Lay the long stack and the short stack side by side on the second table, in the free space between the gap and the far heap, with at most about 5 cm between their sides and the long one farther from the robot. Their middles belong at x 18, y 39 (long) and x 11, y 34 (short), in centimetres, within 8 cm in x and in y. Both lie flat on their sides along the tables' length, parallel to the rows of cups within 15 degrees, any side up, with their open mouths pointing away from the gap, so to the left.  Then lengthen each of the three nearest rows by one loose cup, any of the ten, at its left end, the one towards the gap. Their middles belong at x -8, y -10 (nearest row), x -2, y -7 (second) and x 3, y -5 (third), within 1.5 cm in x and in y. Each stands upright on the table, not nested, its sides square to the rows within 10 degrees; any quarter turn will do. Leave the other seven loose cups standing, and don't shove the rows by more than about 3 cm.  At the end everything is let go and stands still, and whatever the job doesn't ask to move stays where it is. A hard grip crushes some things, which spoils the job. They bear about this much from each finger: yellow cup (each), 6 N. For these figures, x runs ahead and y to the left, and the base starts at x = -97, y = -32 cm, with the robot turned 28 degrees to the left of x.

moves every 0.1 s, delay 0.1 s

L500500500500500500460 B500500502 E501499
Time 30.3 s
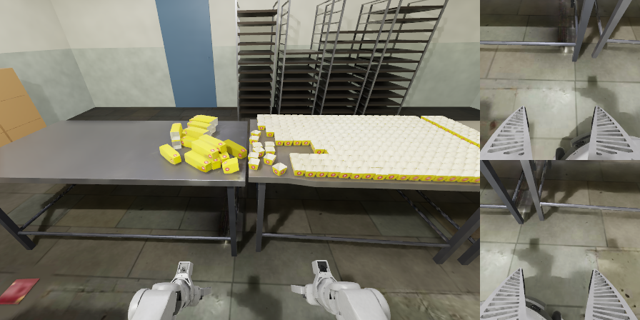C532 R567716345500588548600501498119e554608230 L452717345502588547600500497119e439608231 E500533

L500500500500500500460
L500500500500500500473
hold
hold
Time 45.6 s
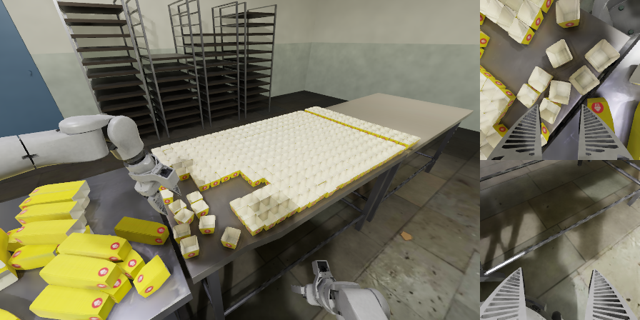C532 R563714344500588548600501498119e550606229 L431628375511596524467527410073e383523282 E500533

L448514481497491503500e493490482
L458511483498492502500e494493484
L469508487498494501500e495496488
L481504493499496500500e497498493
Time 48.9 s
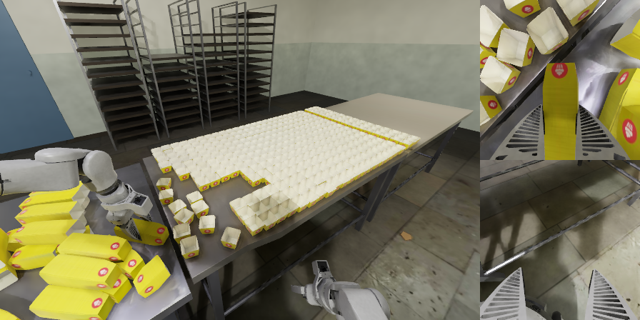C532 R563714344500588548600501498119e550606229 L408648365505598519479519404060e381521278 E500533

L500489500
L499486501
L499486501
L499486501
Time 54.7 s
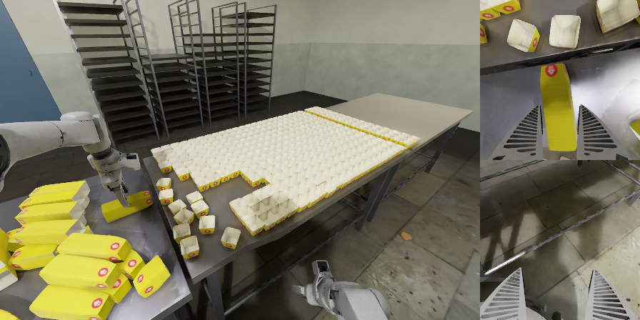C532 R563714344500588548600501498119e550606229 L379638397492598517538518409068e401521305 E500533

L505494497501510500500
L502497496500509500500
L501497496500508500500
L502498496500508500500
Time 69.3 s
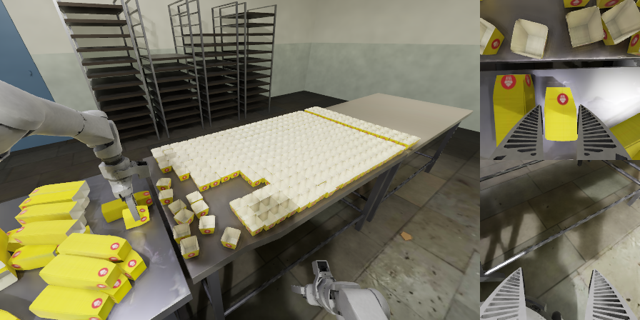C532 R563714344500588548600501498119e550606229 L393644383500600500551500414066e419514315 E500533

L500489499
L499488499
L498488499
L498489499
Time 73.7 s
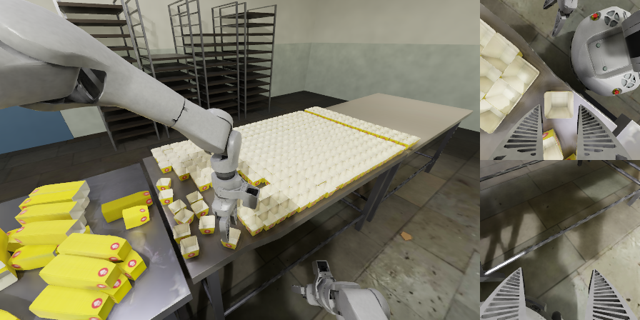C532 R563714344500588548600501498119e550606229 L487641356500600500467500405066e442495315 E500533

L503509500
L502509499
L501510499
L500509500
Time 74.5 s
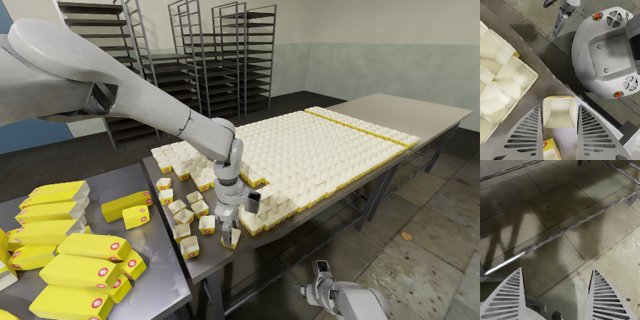C532 R563714344500588548600501498119e550606229 L489647356501600499469499405066e444500317 E500533

L498503501500500500495
L498502501501500500495
L498501501501500500495
L497501501500500501495
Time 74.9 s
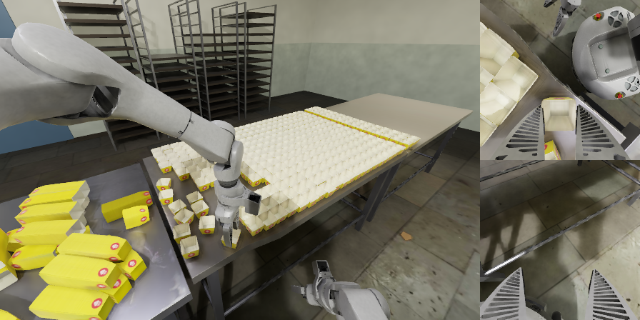C532 R563714344500588548600501498119e550606229 L489648356501600500469500405059e444501317 E500533

L497501501
L498501500
hold
L499496500
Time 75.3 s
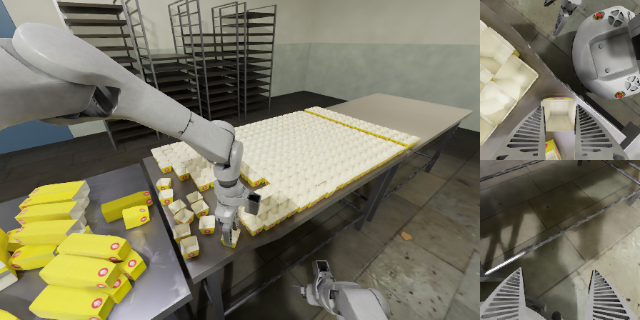C532 R563714344500588548600501498119e550606229 L488648357501600500469500405056e444501317 E500533

L499492500
L500489501
L500487501
L501487500
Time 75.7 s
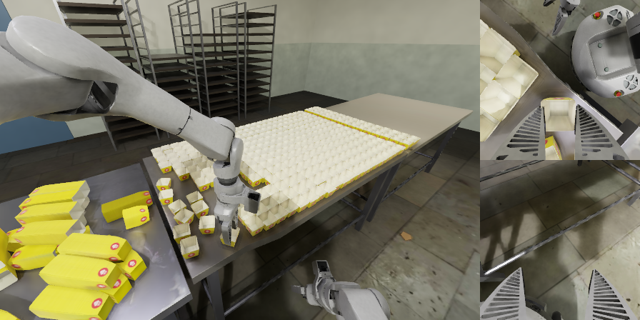C532 R563714344500588548600501498119e550606229 L488645357500600500468500405056e444499316 E500533

L502487500
L502492500
L502496500
L502498499
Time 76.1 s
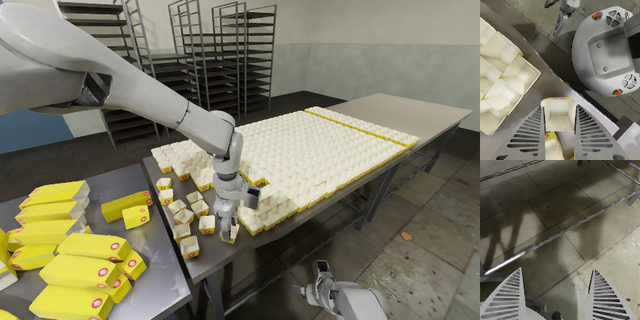C532 R563714344500588548600501498119e550606229 L488642357500600500468500405056e443496316 E500533

L502498499
L502498499
hold
hold
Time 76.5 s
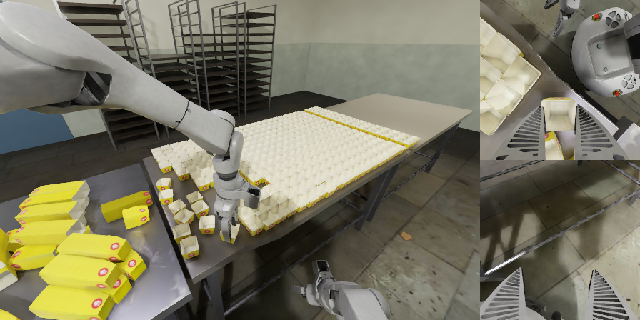C532 R563714344500588548600501498119e550606229 L488641357500600500469500405056e444496315 E500533

hold
L504500501500508500500
L507501502500516500500
L509502503500520500500
L509502503500520500500
L508503504500520500500
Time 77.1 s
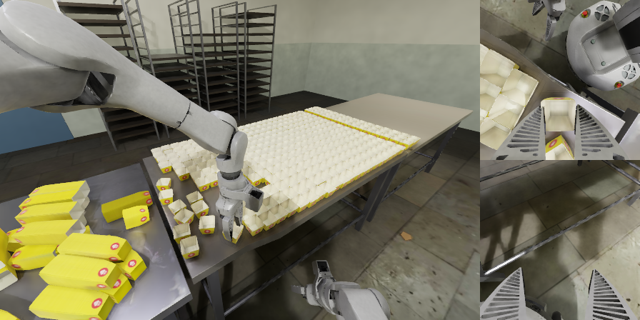C532 R563714344500588548600501498119e550606229 L491641357500600499450499414056e445496315 E500533

L508503503500520500500
L508505502500519500500
L507507501500519500500
L505509501500520500500
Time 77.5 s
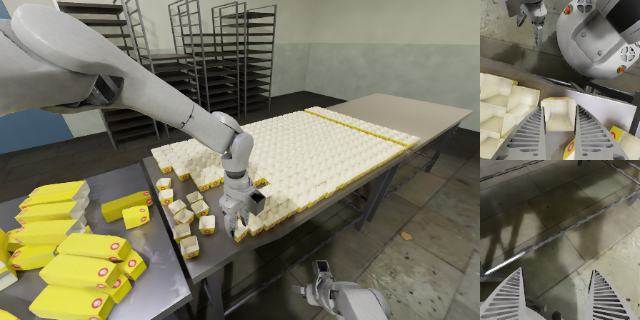C532 R563714344500588548600501498119e550606229 L494642358501600500428500430056e448497316 E500533

L504510501500520500500
L503510500500513500500
L502511499499506501500
L501508500
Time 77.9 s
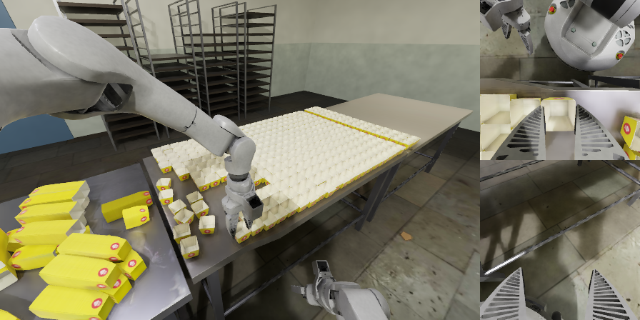C532 R563714344500588548600501498119e550606229 L496645359501600499415500447056e450500317 E500533

L500507500
L499507500
L499505500500501500507
L499503500501500500507
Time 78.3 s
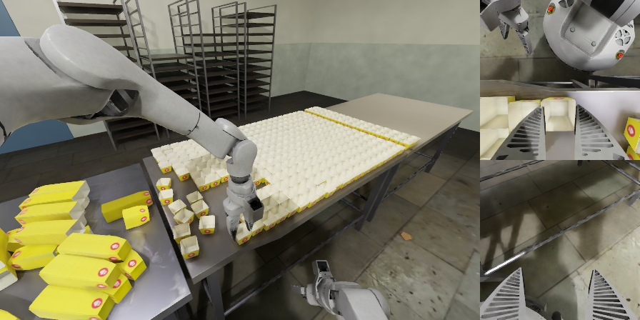C532 R563714344500588548600501498119e550606229 L497647359500600499415500448057e451502317 E500533

L498500500
L496497501
L497492502
L497488501
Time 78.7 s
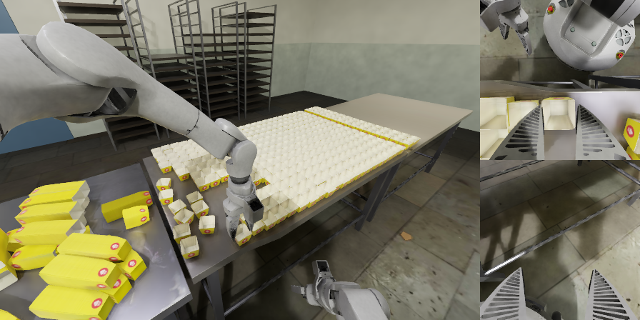C532 R563714344500588548600501498119e550606229 L497646358501600500415500448062e450501317 E500533

L498486500
L499486500
L500492500
L500497500
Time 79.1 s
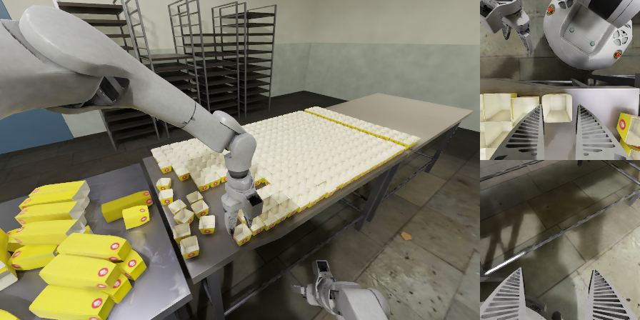C532 R563714344500588548600501498119e550606229 L496641359500600500415500447062e449498316 E500533

hold
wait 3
L500500502500502499500e499502501
L500499507500505498500e495504502
L497497516502509497500e489506502
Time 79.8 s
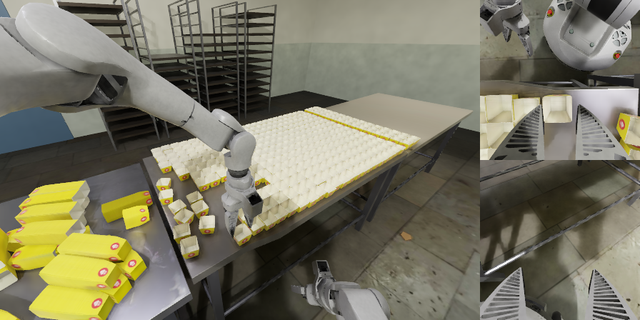C532 R563714344500588548600501498119e550606229 L496641359501600499414501449062e448497316 E500533

L493496520502512496500e484508503
L484497521502514496500e480510503
L473499520502515498500e477511502
L464500517501516500500e476512502
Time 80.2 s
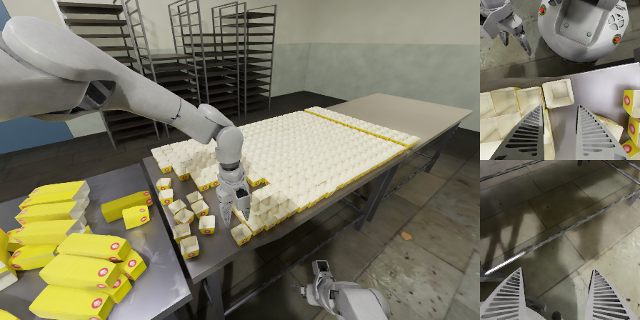C532 R563714344500588548600501498119e550606229 L492639366506600502406506466062e442500317 E500533

L455503512500515502500e476513501
L448506507499513503500e477512500
L449506503498510504500e480510499
L458505501499507504500e485508499
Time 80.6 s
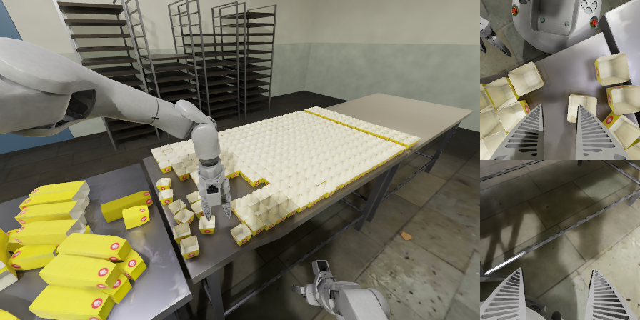C532 R563714344500588548600501498119e550606229 L474639371503600501401503487062e433504317 E500533

L472504499499504503500e491505499
L488502500e496502500
L496502501
L498502501
